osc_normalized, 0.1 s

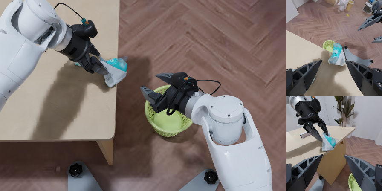R 464 -16 77, 58 70 -41, 70 -69 -18, 65. L 529 144 75, 10 -51 -85, -87 -45 17, 70. Camera 82 -4 818, 42 2 -91, 4 -100 0

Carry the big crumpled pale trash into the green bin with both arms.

[0.000, 0.000, 0.000, 0.000, 0.000, 0.000, -0.51, 0.004, -0.008, -0.023, 0.000, 0.000, 0.000, -0.65]
